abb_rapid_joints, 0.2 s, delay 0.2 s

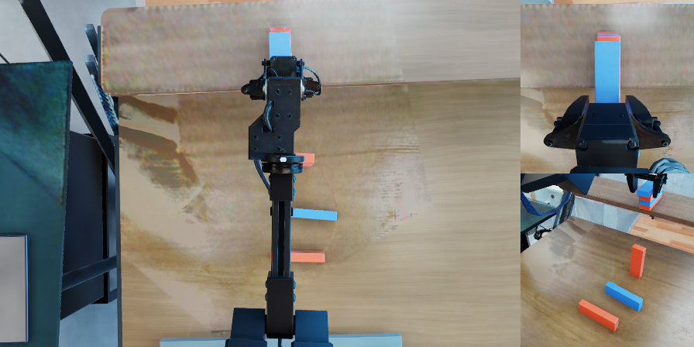R joints -1 46 -54 2 84 -3, 499 -2 185, 23 1 -97, 3 -100 -1, 52. Camera 352 1 845, 5 4 -100, 0 -100 -4
MoveAbsJ [-1.1,45.9,-53.5,2.4,84.0,-2.7], vmax, fine, tool0;
g_MoveTo 52.4;

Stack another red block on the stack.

MoveAbsJ [-1.6,42.0,-50.8,2.3,83.9,-2.7], vmax, fine, tool0;
g_MoveTo 56.0;
